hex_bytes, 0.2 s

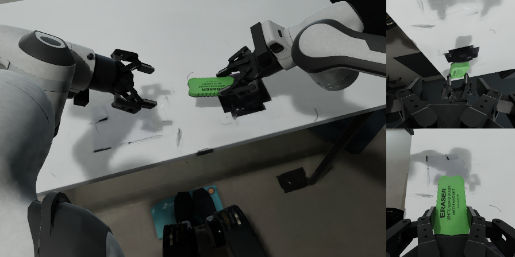R 81 646 526, -78 63 -5, -7 -2 100, 47. L -98 590 466, 78 60 19, -11 -16 98, 85. Camera 769, 0 86 51, 100 0 0

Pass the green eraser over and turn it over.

8A57BD87D84C7F87C8EA583C82186A860828756000
